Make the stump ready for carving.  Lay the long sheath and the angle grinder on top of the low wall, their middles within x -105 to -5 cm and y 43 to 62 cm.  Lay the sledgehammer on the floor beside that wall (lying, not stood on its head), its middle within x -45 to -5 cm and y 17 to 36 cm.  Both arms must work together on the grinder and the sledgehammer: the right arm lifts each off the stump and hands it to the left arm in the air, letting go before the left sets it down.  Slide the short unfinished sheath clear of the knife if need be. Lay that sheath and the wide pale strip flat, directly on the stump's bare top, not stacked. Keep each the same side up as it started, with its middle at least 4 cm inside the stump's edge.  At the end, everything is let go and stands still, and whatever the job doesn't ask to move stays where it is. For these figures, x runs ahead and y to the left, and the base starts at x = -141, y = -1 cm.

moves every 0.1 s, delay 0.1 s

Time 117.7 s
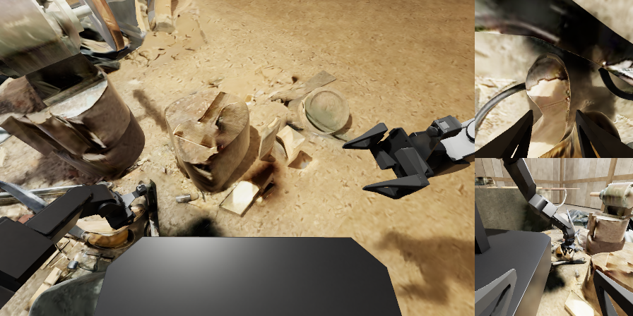C560 R552584294401501484484500599085e636546251 L405685294497600497567500426047e394582242

L498510498
L499506499500500501487
L500503499500500501487
L500502500500500500487
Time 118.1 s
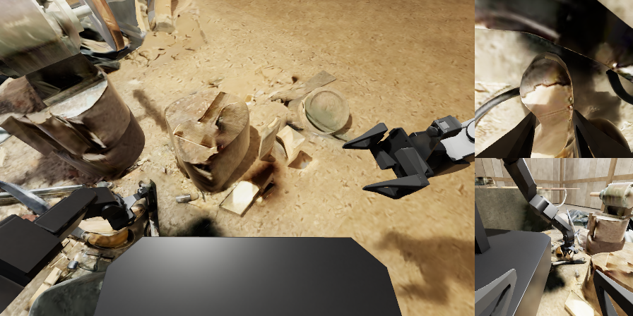C560 R552584294401501484484500599085e636546251 L405687294496600497567500426033e395583243

L500502500500500500495
L500502500500500500471
L501502499500500500472
L501502499500500500472
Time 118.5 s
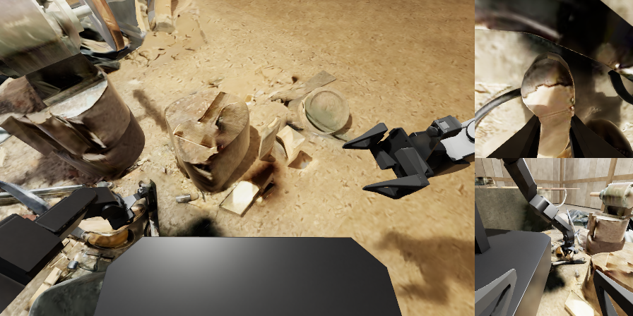C560 R552584294401501484484500599085e636546251 L404687294497600497567500426029e395583244

L501502498500500500473
L501502499
L501502498
L501502498
L501502498
L501502498
L501502498
L501502498
L501502498
L501502498
L501502498
L501502498
L501502498
L501502498
L497499499500504498490
L493495501500509497490
L485491501500512498490
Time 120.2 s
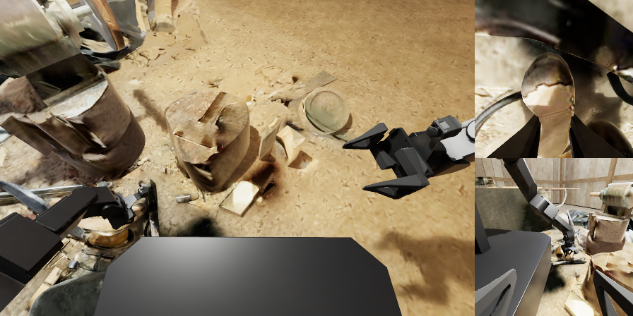C560 R552584294401501484484500599085e636546251 L406687295501600498560498420029e394582246

L481489503500513498490
L476483505501512500490
L476478507501511501490
L483465506501512502490
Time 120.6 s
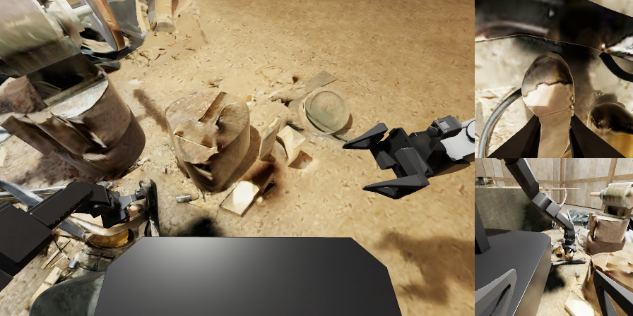C560 R552584294401501484484500599085e636546251 L401684294503600496547495412028e391577248

L492453510502512503490
L516448513504512500490
L533451511503512499490
L554455507503512498490
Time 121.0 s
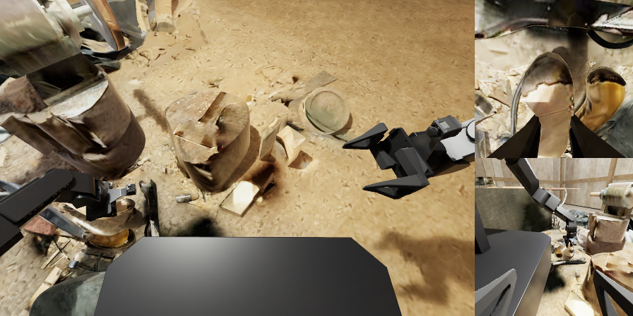C560 R552584294401501484484500599085e636546251 L403667296498600495533496406028e385571245

L562455508503511498490
L565455508503511497490
L564455509504511497490
L569457510504512497490
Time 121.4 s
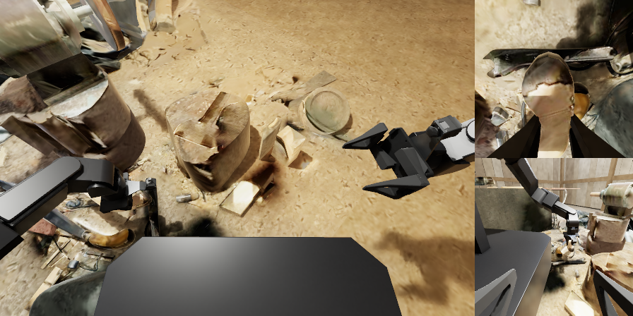C560 R552584294401501484484500599085e636546251 L424652297496600494522496402028e386572246

L570455515504513497490
L569458523504515497490
L566462527504517497490
L563468536503518497490e528490561
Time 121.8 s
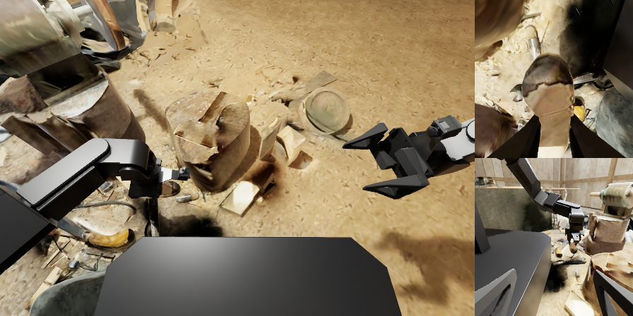C560 R552584294401501484484500599085e636546251 L449638304496600497503497400028e395575258

L558474542503519498490e532480568
L546481551502520502490
L542490554500519501490
L536496553499517501490
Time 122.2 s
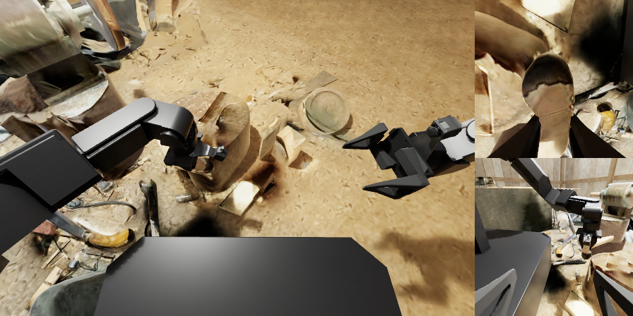C560 R552584294401501484484500599085e636546251 L474629325499600501468501405028e413568284

L528497552500515502490e547468550
L518498541500510502490e537467539
L510496534500508503490
L510499524499506501490
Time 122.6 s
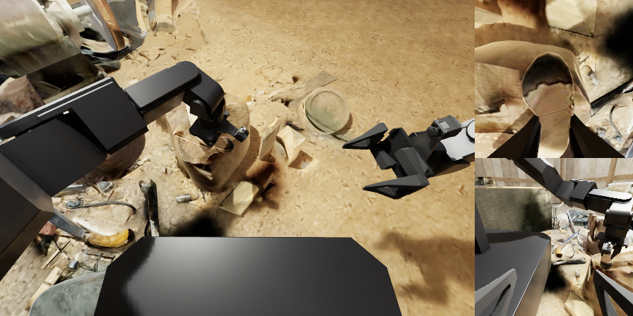C560 R552584294401501484484500599085e636546251 L482629340497600502453501412028e427560298

L511499518499505500490
L510496518500505500490e520474518
L509495518501505500490e520469518
L505496521502506503490
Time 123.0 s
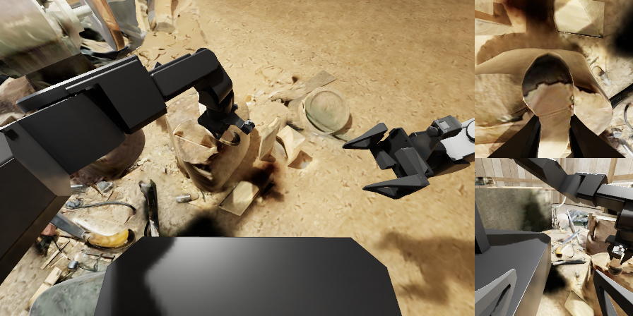C560 R552584294401501484484500599085e636546251 L486629346498600501446500416028e437553304

L508501517500505501490
L507512513500503501490
L503521509501502502490
L497524504
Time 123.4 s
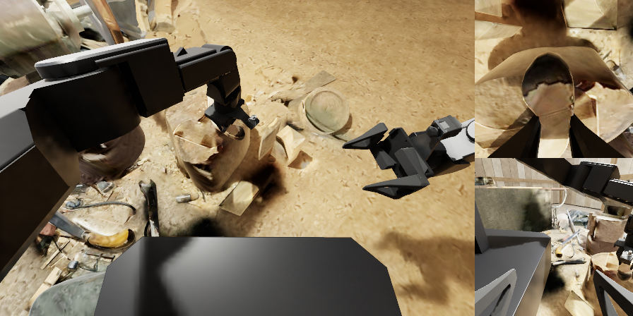C560 R552584294401501484484500599085e636546251 L490633351498600502441501420028e447546308

L496521500
L497517499
L498516496
L499509497
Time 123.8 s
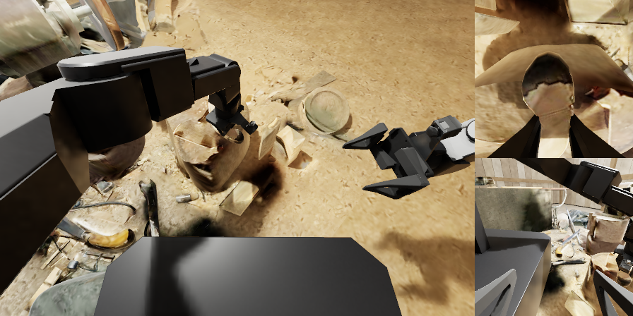C560 R552584294401501484484500599085e636546251 L489640352496600503441500419028e452547308

L499504498
hold
hold
L501501499
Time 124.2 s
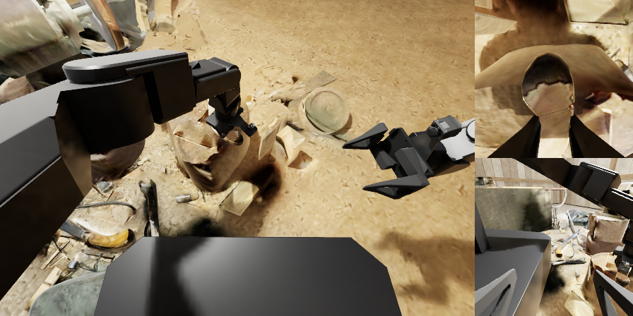C560 R552584294401501484484500599085e636546251 L489640352496600502441500419028e453548308

hold
L501501499500500499523
L500501499500500499523
L500501498499500500521
L499501499
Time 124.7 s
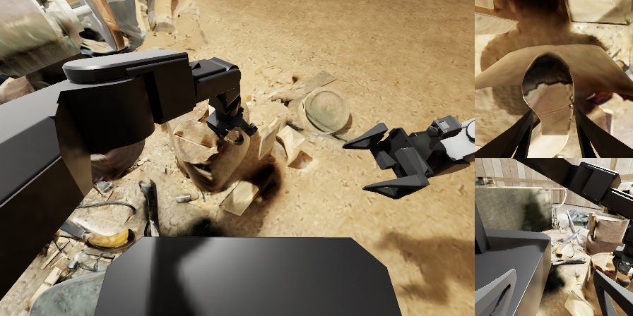C560 R552584294401501484484500599085e636546251 L490640352497600502441500419049e453548308

hold
hold
hold
L500490499
L500479499
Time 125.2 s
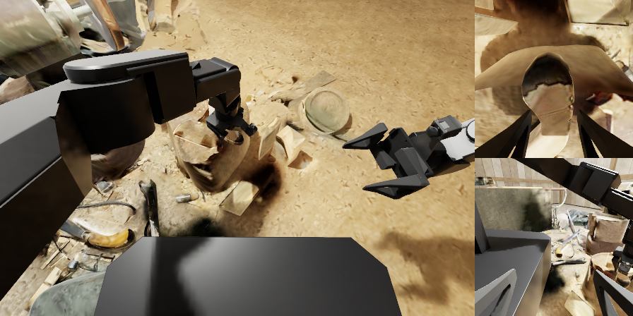C560 R552584294401501484484500599085e636546251 L488640352494600502441498419050e451548308

L503468498500500497500
L496460501502499497500
L489467498502496497500
L488478491501495497500e464501494
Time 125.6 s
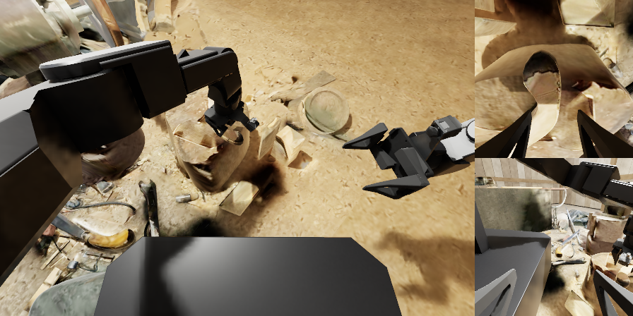C560 R552584294401501484484500599085e636546251 L488628350494600503443499418050e443547307

L485491483499495498500e466505491
L476499481500495501500
L475502475499492499500
L472500473500491499500
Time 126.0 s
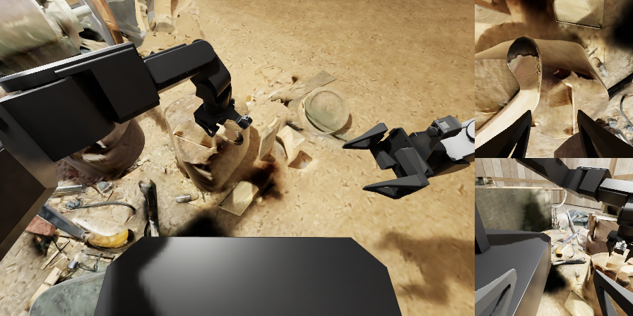C560 R552584294401501484484500599085e636546251 L479626341494600501454498411050e426550302

L463499465500488499500e446505475
L456498458500486499500e439502469
L447500452500487502500
L451501446498486500500
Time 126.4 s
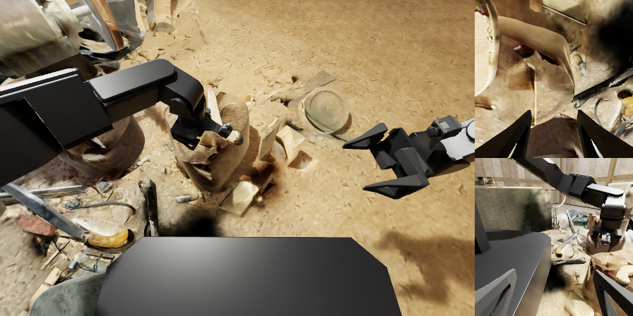C560 R552584294401501484484500599085e636546251 L463626329493600500474498403050e408552291

L454500445499485500500
L452497448500484500500
L452497450499484499500e451482453
L450499451499483500500e456478453
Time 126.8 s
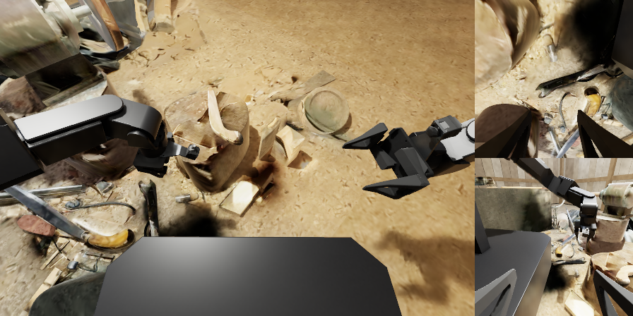C560 R552584294401501484484500599085e636546251 L441628308492600497503497400050e386550271

L447502452499483501495
L448507449498482500495
L445507454499481502500
L444506459500480502500
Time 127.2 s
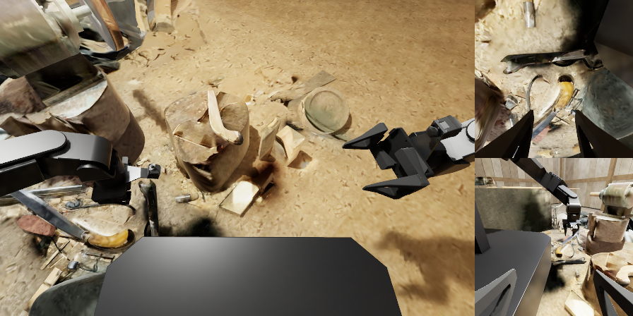C560 R552584294401501484484500599085e636546251 L422632292492599493528495404045e374542255

L444509460499479502500
L442511460499479502500
L441513463499477502500
L435516463497476504500
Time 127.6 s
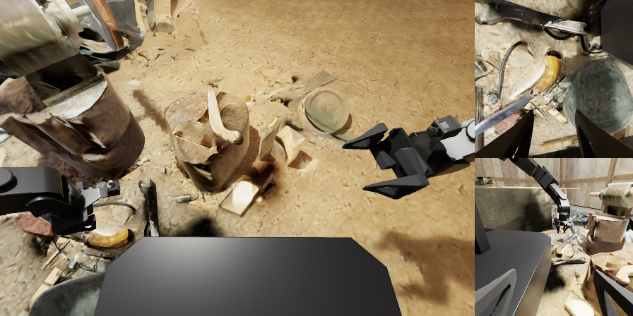C560 R552584294401501484484500599085e636546251 L399637276496599490559495419045e367533242

L433517464497476505500
L432518463498476505500
L431518461497476505500
L429518462497476505500
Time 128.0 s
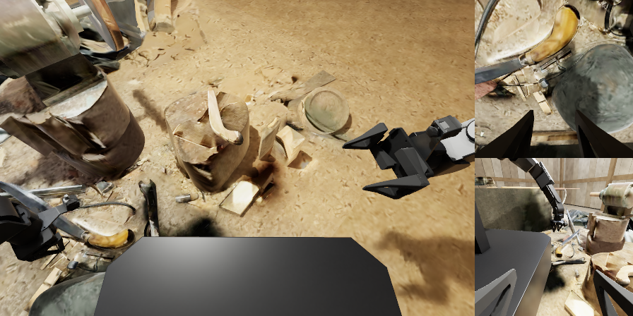C560 R552584294401501484484500599085e636546251 L380645264498599487580494440045e366529237

L433524467498478505500
L436529467497480506500
L456536479498488505500
L483544490499495502500e510544502
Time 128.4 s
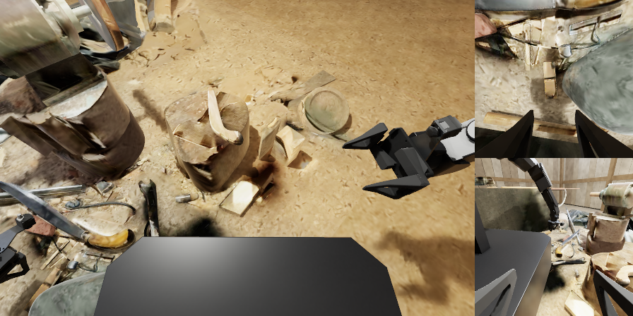C560 R552584294401501484484500599085e636546251 L357655253495599484593499464045e367534237

L497536498e509538501
L498525501
L492509504
L491501503
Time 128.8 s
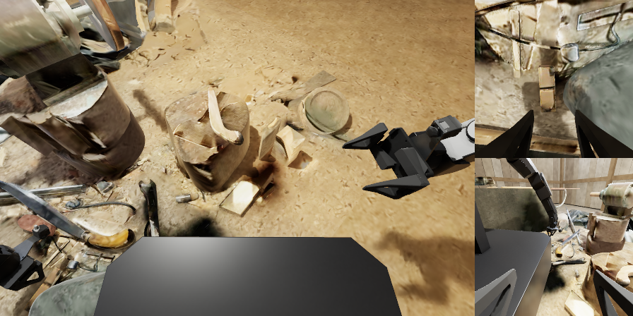C560 R552584294401501484484500599085e636546251 L359667251497598483593497464045e369546238

L495497504
L497497504
L498497504
L499498504
L500499503
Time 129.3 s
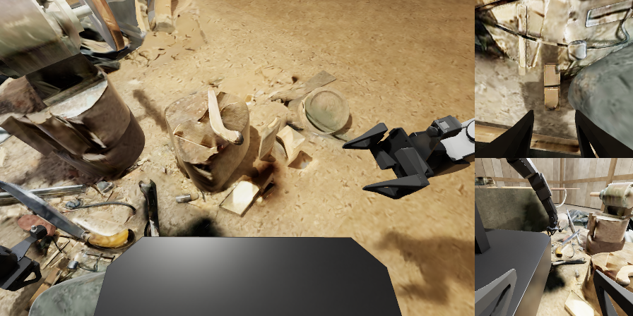C560 R552584294401501484484500599085e636546251 L358667251496598483593497465045e370546238

L500499502
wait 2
L499510502
L498519502
L496532501
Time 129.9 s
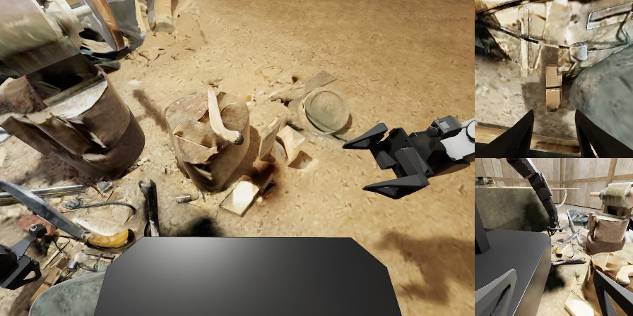C560 R552584294401501484484500599085e636546251 L356669252496599484593498464045e371550239

L500541500
L497535499
L492526497499498503500
L491516497499498503500
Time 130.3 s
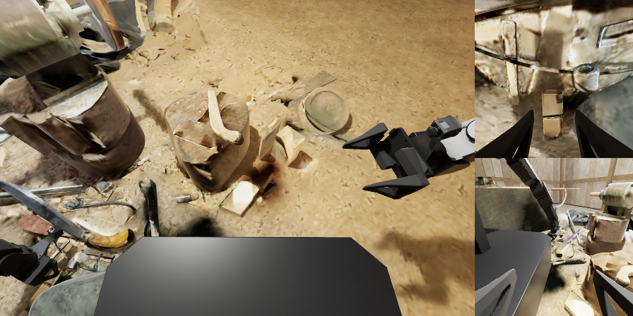C560 R552584294401501484484500599085e636546251 L358683253497599485593497464045e378563243

L490511496499499503500
L497510497
L500510497
L500506498
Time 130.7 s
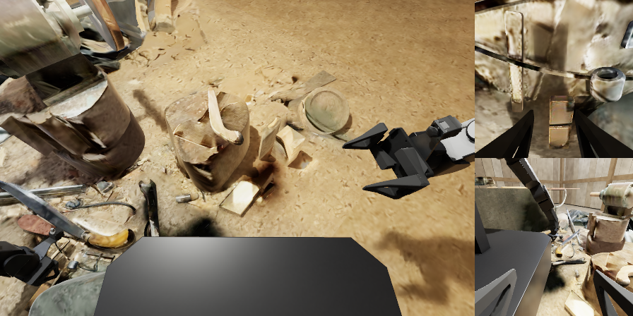C560 R552584294401501484484500599085e636546251 L357686253496599485593498464045e381567245

L499503498
L499501498
L499501498
L500501498
L500501498
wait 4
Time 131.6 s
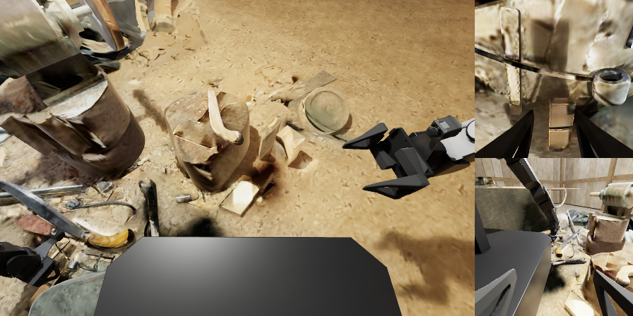C560 R552584294401501484484500599085e636546251 L356687252496599484593498465045e383568245

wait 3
L500503500
L500504500
L500504500500500500460
L499501502500500500460
L497500502500500501471
